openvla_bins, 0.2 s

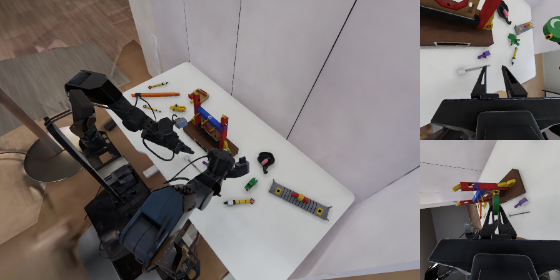R 38 54 800, 19 -40 90, 12 92 38, 10. L -81 42 898, 75 39 53, 44 31 -84, 35. Camera 900, 0 -57 -82

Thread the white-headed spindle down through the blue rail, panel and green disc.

128 128 128 128 128 128 0 125 128 134 106 111 123 94
